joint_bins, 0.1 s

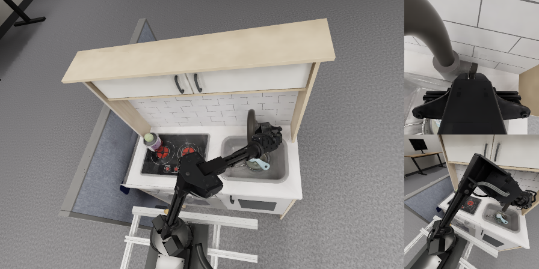R joints -46 37 -3 62 44 -100, 388 -259 64, 68 12 -72, 23 -97 6, 9. Camera 5 -251 746, 44 28 -85, 15 -96 -24

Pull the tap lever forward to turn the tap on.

128 128 128 128 128 128 29
